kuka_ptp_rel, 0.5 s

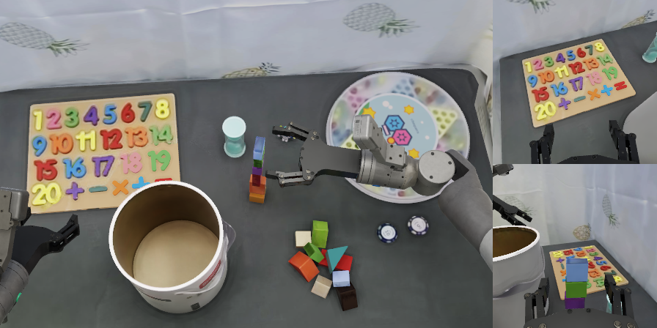R joints 57 33 -92 -49 79 -34 54, 531 -46 220, 26 97 -1, 97 -26 3, 71. L joints 9 26 -18 -115 -10 56 -32, 463 329 195, 77 -21 -61, -26 -96 0, 72. Camera 135 41 1149, 38 -4 -92, -10 -100 0

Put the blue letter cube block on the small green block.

R: PTP_REL {A1 -0.86, A2 3.77, A3 0.66, A4 -0.88, A5 1.14, A6 -0.85, A7 3.25}
R: GRIP(72.4)
